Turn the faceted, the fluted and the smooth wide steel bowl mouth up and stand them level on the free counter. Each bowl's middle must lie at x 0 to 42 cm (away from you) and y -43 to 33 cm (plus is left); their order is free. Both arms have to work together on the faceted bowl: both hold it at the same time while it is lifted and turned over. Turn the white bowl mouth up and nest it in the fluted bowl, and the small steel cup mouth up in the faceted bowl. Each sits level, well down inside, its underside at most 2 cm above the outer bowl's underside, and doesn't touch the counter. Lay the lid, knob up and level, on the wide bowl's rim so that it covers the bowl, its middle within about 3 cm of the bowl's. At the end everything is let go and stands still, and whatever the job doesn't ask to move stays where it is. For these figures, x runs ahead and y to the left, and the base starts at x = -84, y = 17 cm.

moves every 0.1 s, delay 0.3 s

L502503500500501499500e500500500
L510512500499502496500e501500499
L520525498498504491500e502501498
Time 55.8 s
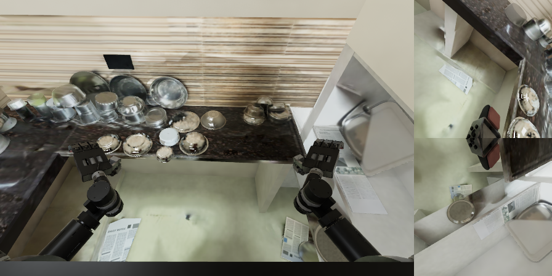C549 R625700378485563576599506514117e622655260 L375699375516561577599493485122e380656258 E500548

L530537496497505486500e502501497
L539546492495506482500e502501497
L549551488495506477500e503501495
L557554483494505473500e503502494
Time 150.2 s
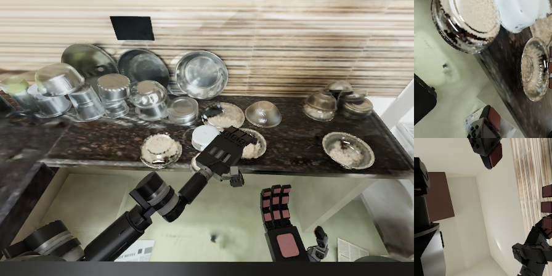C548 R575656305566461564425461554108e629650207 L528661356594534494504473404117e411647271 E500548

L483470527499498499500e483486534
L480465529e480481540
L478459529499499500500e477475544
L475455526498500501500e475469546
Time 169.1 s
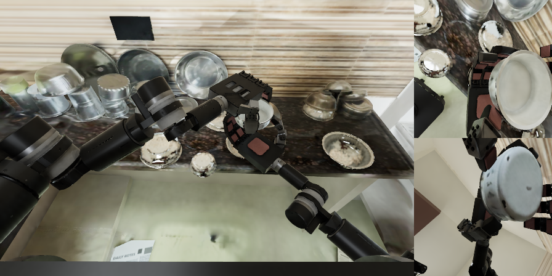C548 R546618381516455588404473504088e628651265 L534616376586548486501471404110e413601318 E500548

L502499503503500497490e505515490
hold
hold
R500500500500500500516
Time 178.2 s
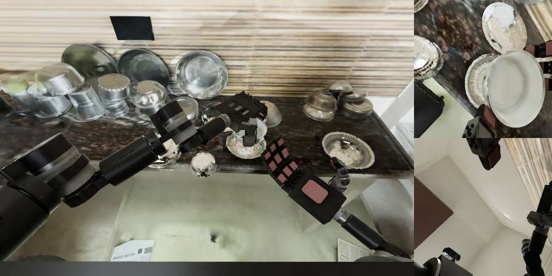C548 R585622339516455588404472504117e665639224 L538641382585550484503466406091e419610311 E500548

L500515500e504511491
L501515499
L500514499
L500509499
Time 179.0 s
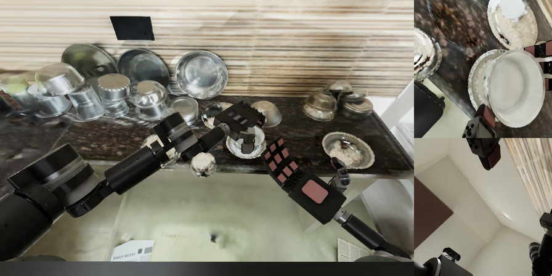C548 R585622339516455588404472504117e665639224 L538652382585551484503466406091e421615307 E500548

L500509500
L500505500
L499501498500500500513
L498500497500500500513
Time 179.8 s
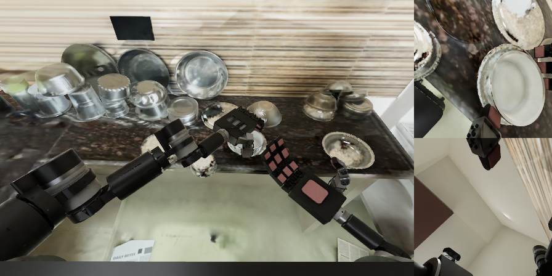C548 R585622339516455588404472504117e665639223 L537657381585551484503466406108e421617305 E500548

L499493499
L500492500
L500491500
L500492500
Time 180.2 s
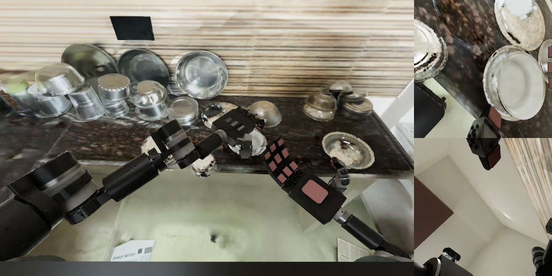C548 R585622339516455588404472504117e665639224 L535656379585551484503466406118e419619305 E500548

L500493500
L500493500
L500494500
L500495500
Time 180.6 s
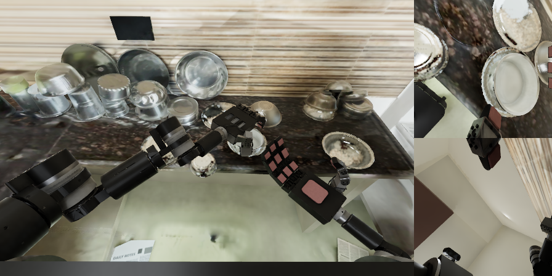C548 R585622339516455588404472504117e665639224 L535652379585551484503466406118e418618306 E500548

L500495500
L500496500
L500496500
L499496500
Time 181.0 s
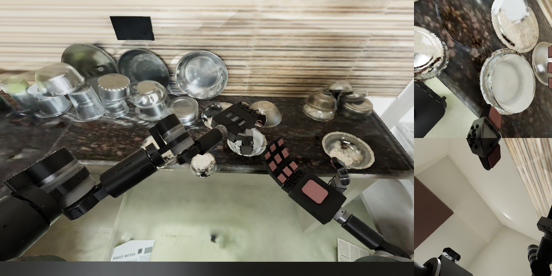C548 R585622339516455588404472504117e665639224 L535650379585551484503466406118e418617307 E500548

L499497500
L500498501
L500497501
L500497500
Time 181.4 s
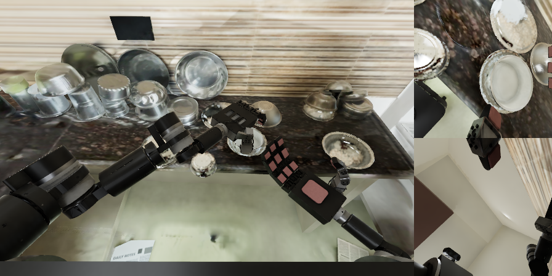C548 R585622339516455588404472504117e665639224 L535648379585551484503466406118e418616307 E500548

L500498500
L500498500
L500498500
L500498500
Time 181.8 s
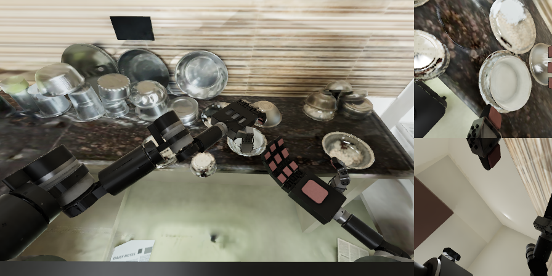C548 R585622339516455588404472504117e665639224 L535647379585551484503466406118e417616308 E500548

L500497500
L500497500
L500498500
L500498500
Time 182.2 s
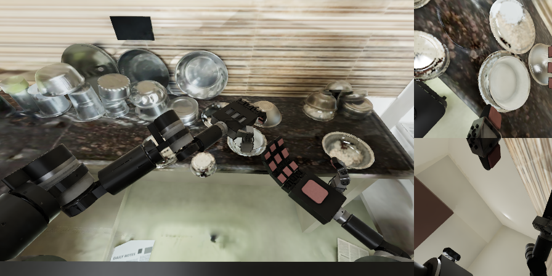C548 R585622339516455588404472504117e665639224 L535646379585551484503466406118e417615308 E500548

hold
hold
hold
hold
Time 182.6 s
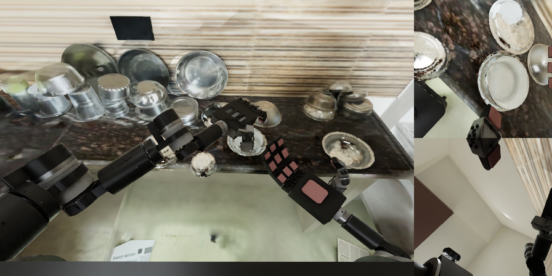C548 R585622339516455588404472504117e665639223 L535645379585551484503466406118e417615308 E500548

L500501497498500497500e496505498
L498503489495501489500e484516494
L492504478490503480500e468530487
L482503468486504473500e454542478
L470498458483504467500e443548467
L457492450483504465500e436548455
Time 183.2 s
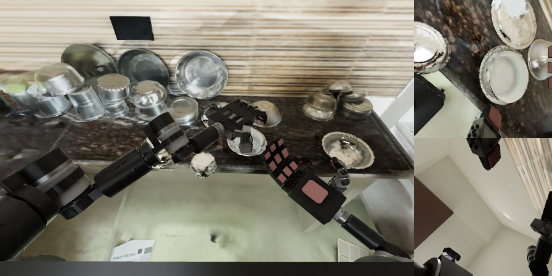C548 R585622339516455588404472504117e665639223 L535645375590538480496460408118e412620306 E500548

L445485444484504466500e433544445
L438479439485505468500e434535439
L436476438486505470500e439525439
L442477443489505476500e449516443
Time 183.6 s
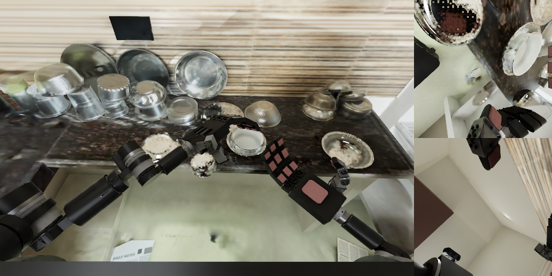C548 R585622339516455588404472504117e665639224 L521640356594484470466449421118e388638291 E500548

L454482455493504483500e461508455
L472490473497502491500e477503473
L490497489498501497500e491501490
L498500498
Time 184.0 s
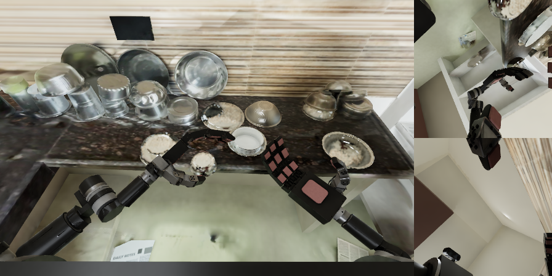C548 R584622339516455588404472504117e665639224 L497629330576442470440456434118e365648268 E500548

hold
hold
hold
L501499499499500499500e502501498
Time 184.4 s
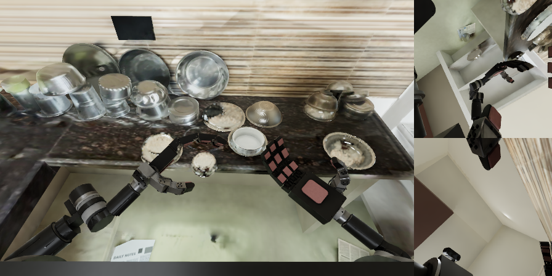C548 R585622339516455588404472504117e665639224 L492627326572438470437457436118e360649261 E500548

L500497497495500496500e504504493
L499495495490501492500e507506486
L498493495486501489500e511508479
L496492495483500486500e514510472
L492491495479499482500e516510465
L488492498476499480500e518509459
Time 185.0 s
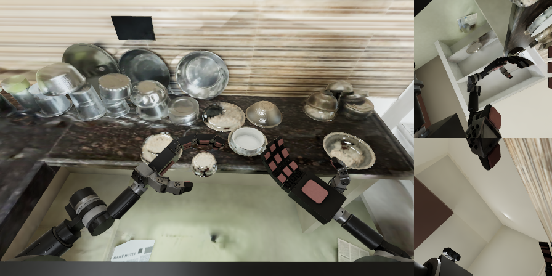C548 R585622339516455588404472504117e665639224 L492625324566428477432456441118e363650257 E500548

L483494501473499478500e520507455
L477499504473497476500e521505451
L470504507472495474500e523501448
L465512509471494474500e523497445
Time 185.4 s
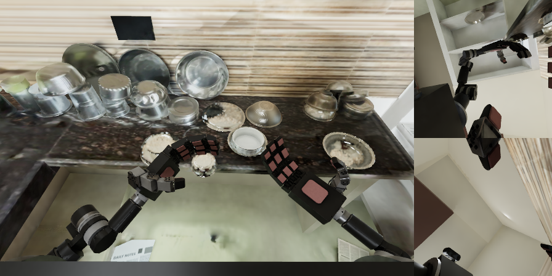C548 R585622339516455588404472504117e665639224 L487621323542409505420460455118e370654242 E500548

L460520509471492474500e523493445
L455527507472490474500e523489446
L451535505472489474500e522485448
L451541500474489476500e521483451
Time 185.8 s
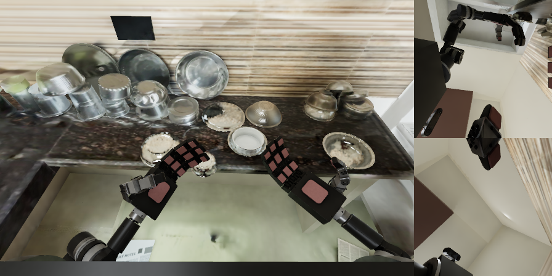C549 R584622334518455588404472506117e662639217 L472624324504411546410477464118e376654219 E500548

L451544494477488477500e519481456
L454544489479487481500e518480460
L458543486481488483500e517480465
L463539484484489485500e514482472
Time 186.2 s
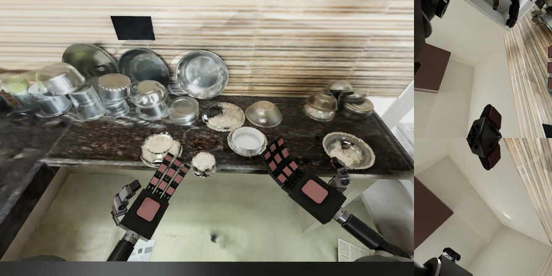C549 R584622334518455588404472506117e662639217 L451639326464443574411496454118e385648198 E500548

L471532484488491489500e511484478
L478524487491493492500e508489485
L488513492495496496500e504493492
L496505497e502498497
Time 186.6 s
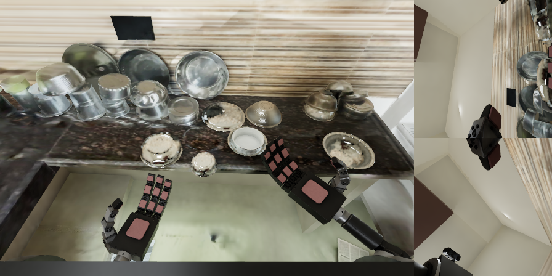C548 R585622339516455588404472504117e665639223 L434656323439475576422503438118e395640185 E500548

hold
hold
hold
hold
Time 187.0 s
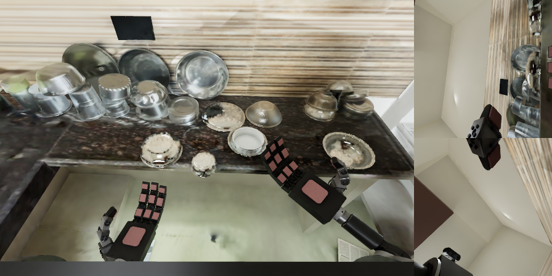C548 R585622339516455588404472504117e665639224 L430661320434484574425504434118e397637181 E500548

R500500501e500500501
R502498503500500502500e500501503
R504496506499500504500e499502504
R506495509498501506500e498503506
R507494512498501508500e497503508
R509492515498501510500e497504510
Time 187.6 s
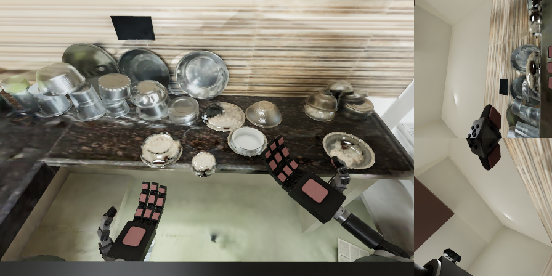C548 R585621340517456588405470504117e665639224 L430661320434484574425504434118e397637181 E500548

R511491516498502511500e496504511
R512491518497501513500e496504512
R513491520496501514500e495505514
R513492522496501515500e495505516
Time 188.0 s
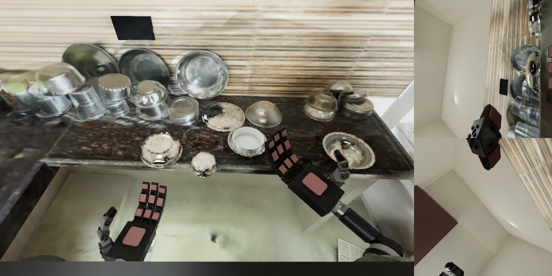C548 R589619345524462589409458507117e664641228 L430661320434484574425504434118e397637181 E500548

R513492523495501517500e494505518
R512492524495501518500e494504519
R512493525495500519500e494504520
R511495525494499519500e493504521
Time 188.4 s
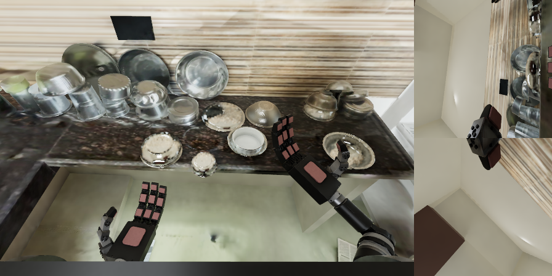C548 R595615354533474591421440512117e662643234 L430661320434484574425504434118e397637181 E500548

R509497525494499520500e493503521
R507497526494499520500e492503523
R504499526493498520500e492502524
R502500525493498521500e493501524
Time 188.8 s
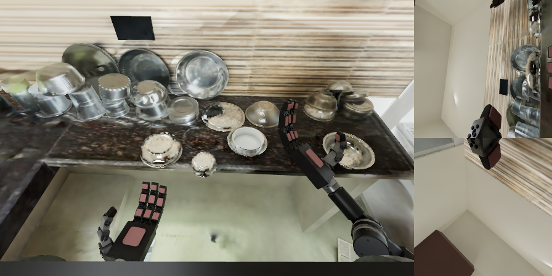C548 R600613365538493592441421518117e659644243 L430661320434484574425504434118e397637181 E500548

R498501525492497521500e492500525
R493502524492496520500e492499524
R490503523492496520500e492498525
R486504521491495519500e492497525
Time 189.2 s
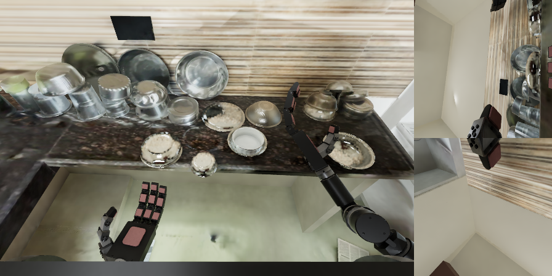C548 R601614376534515593468409527117e655645253 L430661320434484574425504434118e397637181 E500548

R483503519491494518500e492497523
R480502518491494518500e492496523
R476502516491494517500e492495524
R473501513491493516500e492495523
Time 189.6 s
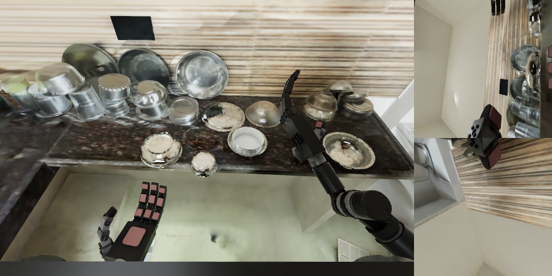C548 R596616385520536591493408538117e652644263 L430661320434484574425504434118e397637181 E500548

R471500511491492515500e493494521
R471499509491492514500e493494521
R470498506492493513500e493493520
R470498504492493512500e493493518
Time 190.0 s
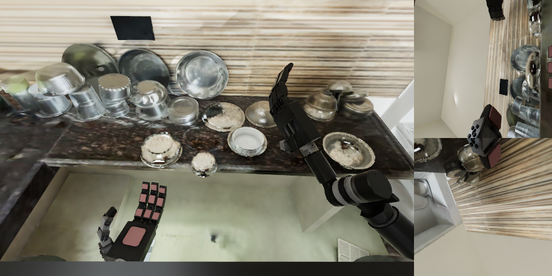C548 R586617391500552585511415552117e649642273 L430661320434484574425504434118e397637181 E500548

R470497502492492510500e494494516
R472496500493492509500e495494515
R474496498494493508500e495494514
R476496498494494507500e495494513
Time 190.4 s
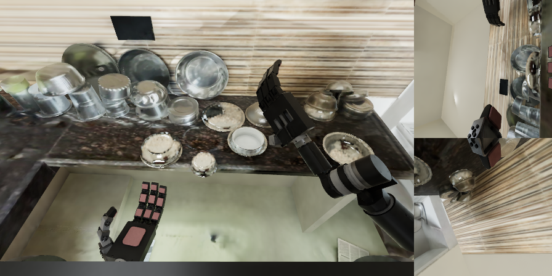C548 R573617393480561577520426564117e646639281 L430661320434484574425504434118e397637181 E500548

R478497497495494506500e495495511
R482497497496495505500e496496509
R486497497496497504500e497496508
R490497498497497502500e497497506
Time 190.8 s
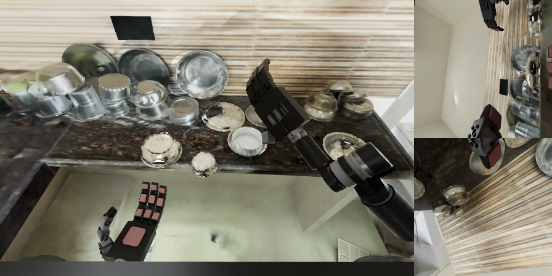C548 R562616393465565568521435573117e644636286 L430661320434484574425504434118e397637181 E500548

R494498499e499499503
R498500500e500500501
hold
hold
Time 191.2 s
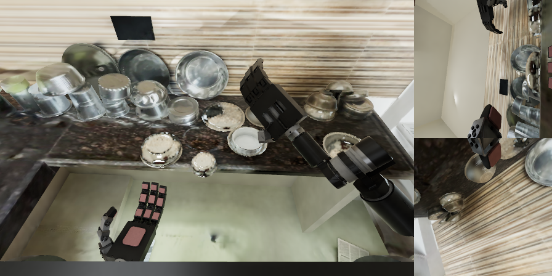C548 R557615391459566562520440577117e643635289 L430661320434484574425504434118e397637181 E500548

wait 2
R494504502498500502500e494502501
R478516505491498506500e482502508
R456530506481496511500e467500516
R434539501474494515500e453497522
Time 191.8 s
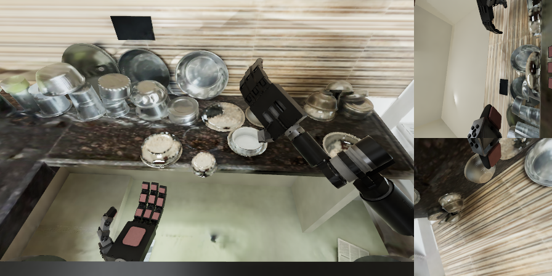C548 R556615392458566562520440578117e641635289 L430661320434484574425504434118e397637181 E500548

R413542490469492517500e442494523
R398541474465490516500e434489522
R391534456463488515500e431485518
R392524440464487513500e433483513
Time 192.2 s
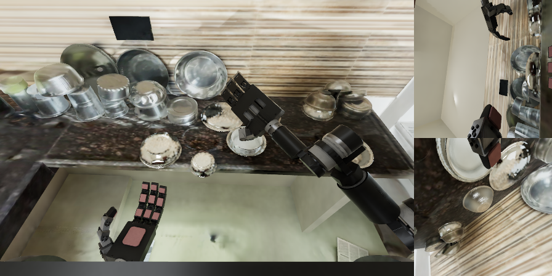C548 R534630392442573536522472593117e626634295 L430661320434484574425504434118e397637181 E500548

R402514432466487511500e438482507
R419506432471488508500e447483503
R440501443479491505500e460486500
R466499465488494502500e476491499
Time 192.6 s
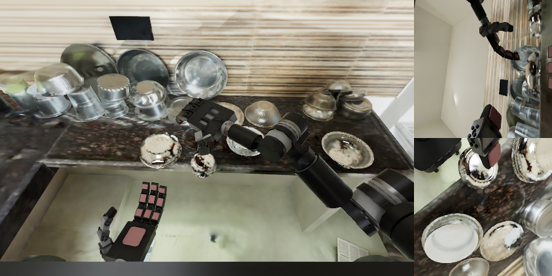C548 R490644371425565484505529595117e599628302 L430661320434484574425504434118e397637181 E500548

R488499487495498501500e491496500
R498499498
hold
hold
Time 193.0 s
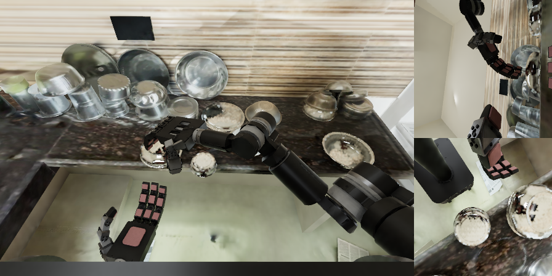C548 R469644352425552460492554584117e584623302 L430661320434484574425504434118e397637181 E500548

hold
R500502500 L500500506
R500504500 L501500512
R500505500501500499500 L501499514
R500504500e494507491 L501499513
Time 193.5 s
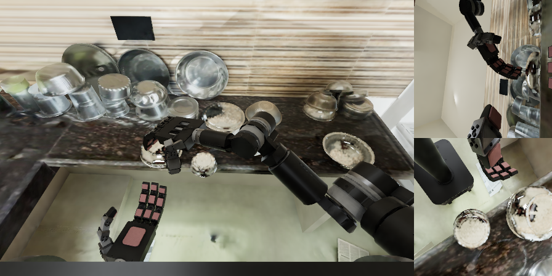C548 R469644351425552460492554584117e584623302 L430661320434484574425504434118e397637182 E500548

R500507500e494509488 L501499513
R499511498 L501499514
R500510499 L501500512
R500507500 L500500507
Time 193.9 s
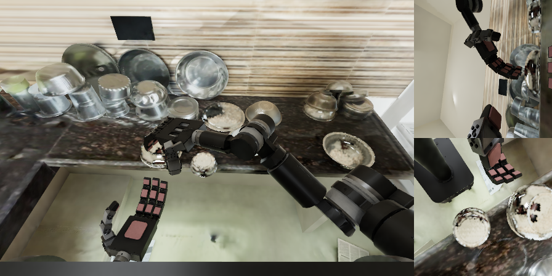C548 R469646352425553460493553584117e583625300 L430661326434484574425504434118e398640185 E500548

R500507500 L500500504
R500506500e498506493 L500500502
R501505500e497506492
R500505499
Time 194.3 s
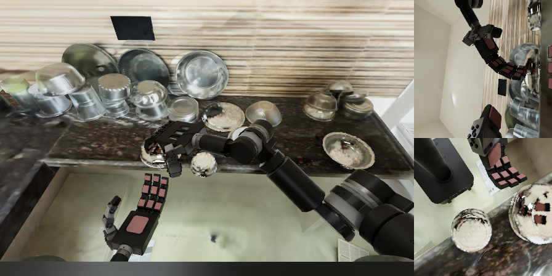C548 R469650351425553460493554584117e582627298 L430660330434484574425504434118e399641188 E500548

R500506499
R500505498
R501504497
R503502492 L500500501
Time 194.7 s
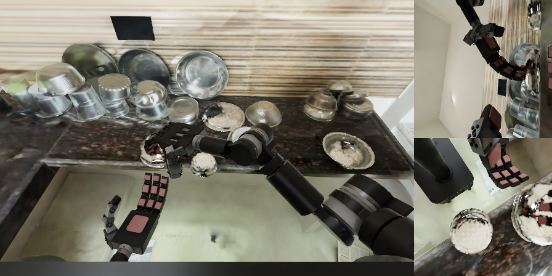C548 R469652352425553460493553584117e582628296 L430660330434484574425504434118e399642189 E500548

R504502487 L500499502
R504502486 L500499502
R504501486 L500499503
R503501486 L500499503
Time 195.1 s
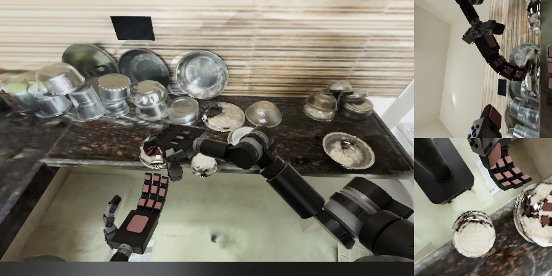C548 R469652349425553460493553584117e582630295 L430660330434484574425504434118e399642189 E500548

R503501487 L500498503
R503501487 L500497503
R503501486 L500496503
R503501487 L500497502
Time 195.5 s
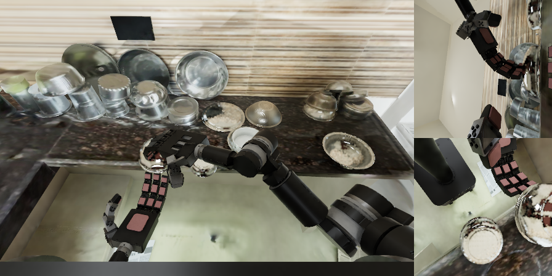C548 R471653343425553460493553584117e584633291 L430660331434484574425504434118e400642190 E500548

R502501489 L501496503
R501501489 L501495503
R500501490e505502501 L501491503
R500501492e506501503 L501488503
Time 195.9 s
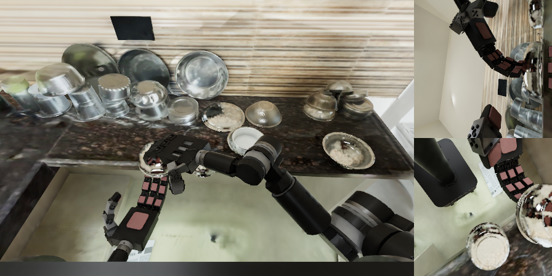C548 R472653338425553460493553584117e585636288 L430659332434484574425504434118e401642190 E500548

R501501496 L500492502
R500501495 L501492502
R500501492 L502488502
R500501494 L501492501
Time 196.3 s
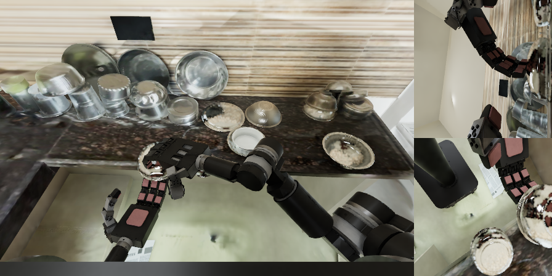C548 R472653334425553460493553584117e586637288 L431655333434484574425504434118e403642190 E500548

R500501493 L501493503
R500501490e504501501 L503490506
R499501493e505499504 L502493505
R500501496 L501494506
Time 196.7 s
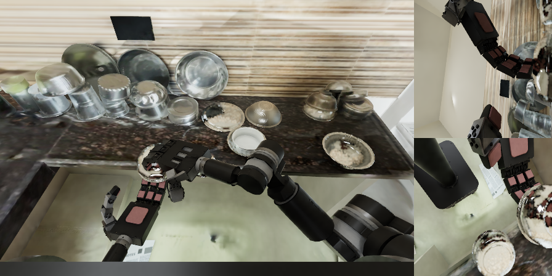C548 R472653332425553460493553584117e586638286 L431651334434484574425504434118e405641190 E500548

R500500495 L502492508
R500500496 L502493506
R500501497 L501495503
R500501498 L500495502
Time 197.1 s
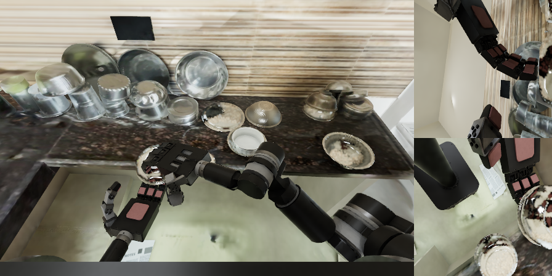C548 R472653329425553460493553584117e586638287 L432648337434484574425504434118e407641191 E500548

R500500498 L500495502
Re504498506 L501495502
R500501498e505498507 L501494501
R501500500502499499500 L500494500
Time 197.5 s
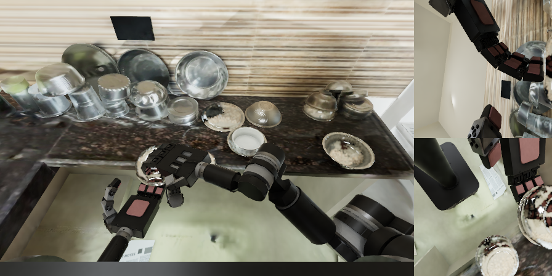C548 R472653328425553460493553584117e587638286 L433646338434484574425504434118e409641192 E500548

R501498500 L500494500
R501497499 L500494500
R500497499 L500494500
R500495499 L500493499
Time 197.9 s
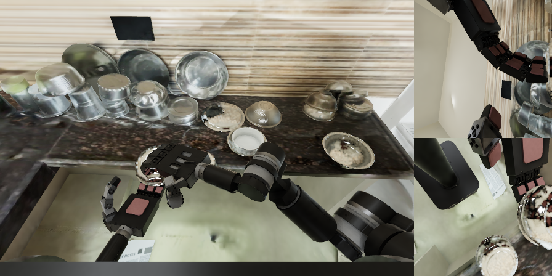C548 R472652327425553460493552585117e587637288 L433644339434484574425503434118e410641192 E500548

R500493498 L500491499
R500492498 L500491499
R500492499e499495507 L500491499
R500490498e498494508 L500488498
